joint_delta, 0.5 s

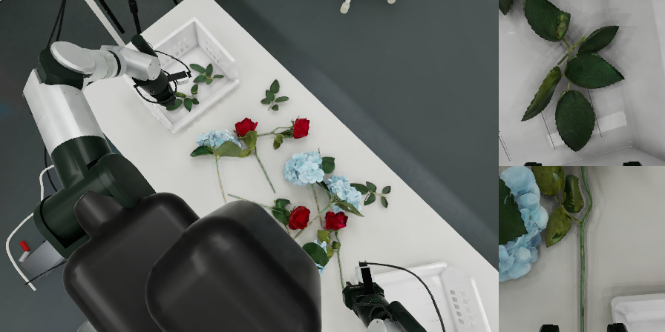R joints -4 -82 27 -108 -76 36 -123, 245 -363 139, 19 24 -95, 80 -60 1, 27. L joints -34 85 -67 -68 120 32 133, 244 542 105, 10 -6 -99, -32 -95 2, 44. Camera 153 20 1056, 13 13 -98, 72 -69 0

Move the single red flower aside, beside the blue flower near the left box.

R500500500500500500500499 L514553491383477449473482
